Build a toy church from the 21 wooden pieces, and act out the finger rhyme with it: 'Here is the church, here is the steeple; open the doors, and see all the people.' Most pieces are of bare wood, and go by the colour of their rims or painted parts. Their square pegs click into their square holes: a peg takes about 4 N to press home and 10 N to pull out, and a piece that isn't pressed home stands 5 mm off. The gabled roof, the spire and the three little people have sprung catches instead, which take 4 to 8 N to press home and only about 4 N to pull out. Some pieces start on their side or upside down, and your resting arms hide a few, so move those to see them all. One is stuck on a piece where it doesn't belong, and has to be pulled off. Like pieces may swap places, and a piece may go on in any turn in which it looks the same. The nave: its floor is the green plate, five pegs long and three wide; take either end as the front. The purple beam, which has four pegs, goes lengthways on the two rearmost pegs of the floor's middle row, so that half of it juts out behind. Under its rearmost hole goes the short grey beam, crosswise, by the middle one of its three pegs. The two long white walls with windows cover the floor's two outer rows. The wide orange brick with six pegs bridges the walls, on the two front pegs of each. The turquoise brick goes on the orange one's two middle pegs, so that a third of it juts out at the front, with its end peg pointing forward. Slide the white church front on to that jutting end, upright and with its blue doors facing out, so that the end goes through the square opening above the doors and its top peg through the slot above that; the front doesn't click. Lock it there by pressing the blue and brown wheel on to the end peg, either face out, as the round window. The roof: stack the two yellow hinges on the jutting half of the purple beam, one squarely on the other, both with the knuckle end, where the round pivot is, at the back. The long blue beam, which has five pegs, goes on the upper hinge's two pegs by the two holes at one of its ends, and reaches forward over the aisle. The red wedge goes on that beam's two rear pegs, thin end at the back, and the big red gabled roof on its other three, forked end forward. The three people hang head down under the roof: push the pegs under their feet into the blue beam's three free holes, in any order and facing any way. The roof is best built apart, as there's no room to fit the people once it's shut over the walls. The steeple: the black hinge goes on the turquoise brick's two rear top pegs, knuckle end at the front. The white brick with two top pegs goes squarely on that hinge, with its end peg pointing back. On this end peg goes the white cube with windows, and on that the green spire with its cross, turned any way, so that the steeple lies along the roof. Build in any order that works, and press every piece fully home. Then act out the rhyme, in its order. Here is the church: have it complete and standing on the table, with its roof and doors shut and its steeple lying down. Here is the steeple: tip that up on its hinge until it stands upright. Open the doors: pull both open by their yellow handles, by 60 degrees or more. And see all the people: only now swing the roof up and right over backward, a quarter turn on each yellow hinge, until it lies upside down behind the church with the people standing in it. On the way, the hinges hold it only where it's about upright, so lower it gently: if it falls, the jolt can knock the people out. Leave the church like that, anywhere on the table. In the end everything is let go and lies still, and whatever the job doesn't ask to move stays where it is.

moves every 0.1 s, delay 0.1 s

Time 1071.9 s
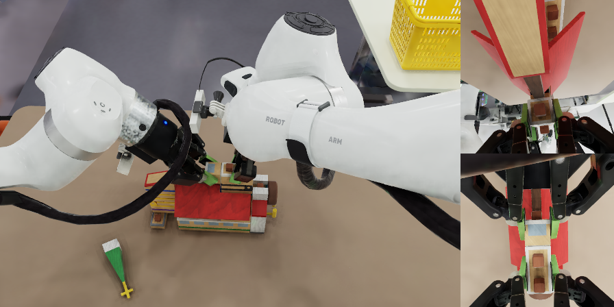C551 R505653362474597501505500600032e586555266 L494654363569573494505503600032e402555270

hold
hold
R500500500500500500514 L500500500500500500521
R500500500500500500513 L500500500500500500521
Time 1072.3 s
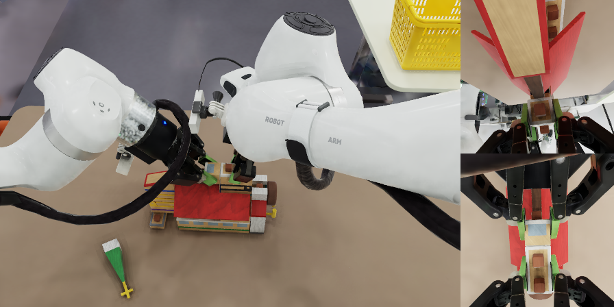C551 R505653362474597501505500600032e586555266 L494654363569572494505503600032e402555270

R500500500500500500513 L500500500500500500521
R500498501500500500508 L502498499500500500512
R500493502 L501496499
R502492501 L497495500
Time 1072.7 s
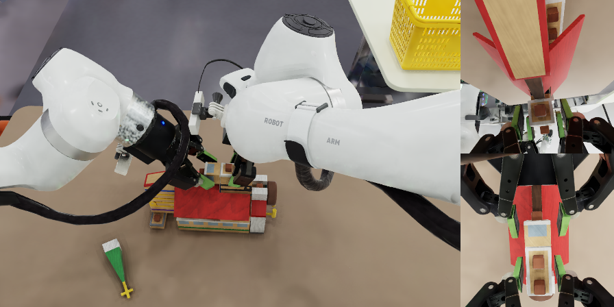C551 R504654362474597501504501600045e585555267 L493654363569572494505503600053e402555270

R504488500 L490490501
R505484500 L485485500
R505481500 L483484497503502503500
R505483500 L483486493506503505500
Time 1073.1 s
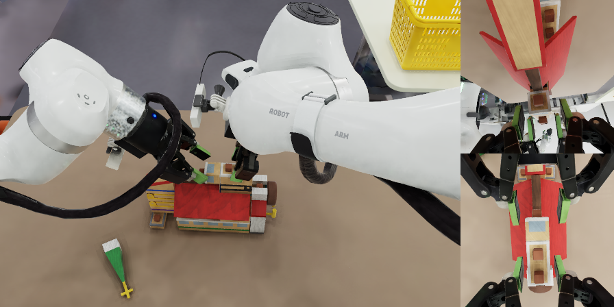C551 R505649362474597501504500600045e586555265 L490650364569572495505503600051e400555268

R504485500 L486491489510503508500
R504486500 L486494488513503510500
R503488500 L486497486513504513500
R503490501 L486496486513505513500
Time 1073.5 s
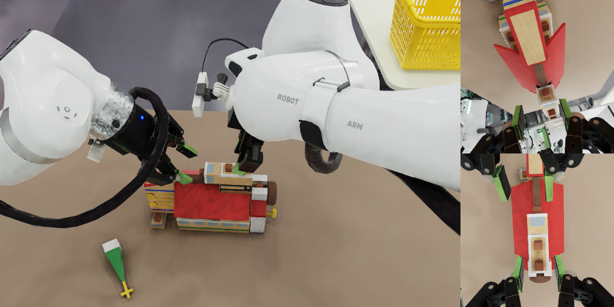C551 R507643362474597501504501600045e587554263 L483645360559580503512488598051e394553258

R502493500 L485496487513505513500
R502495500 L486497487513505513500
R501497500 L486499486512505513500
R501498501 L486499487512505513500
